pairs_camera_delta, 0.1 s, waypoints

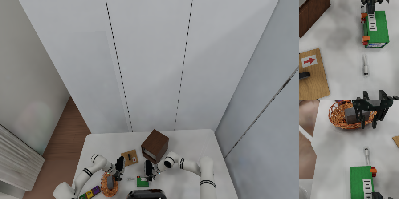R -25 564 1109, -45 62 64, -6 -73 68, 0. L -210 566 1117, 27 65 71, 3 73 -69, 24. Camera 1271, -3 -69 -72

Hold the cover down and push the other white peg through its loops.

R: position x=-16 y=+13 z=+4 rotation rx=-1.2 ry=-5.4 rz=+7.8 | L: position x=+3 y=+5 z=+3 rotation rx=-0.3 ry=+0.5 rz=-0.8 grip=+1
